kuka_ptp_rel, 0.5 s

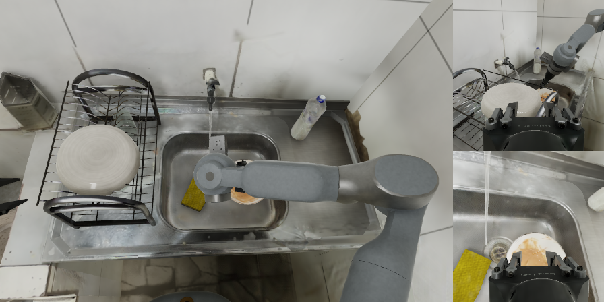R joints 30 62 -81 107 150 -8 87, 511 -156 57, 44 -33 -83, -8 -94 33, 43. L joints -11 28 44 -110 -76 13 68, 345 317 321, 45 -81 -37, -87 -48 1, 46. Camera 147 -1 864, 46 -14 -88, -6 -99 12

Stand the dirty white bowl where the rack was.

R: PTP_REL {A1 -0.30, A2 7.96, A3 -5.73, A4 -3.03, A5 3.39, A6 0.85, A7 -4.58}
R: GRIP(42.0)
L: GRIP(47.5)
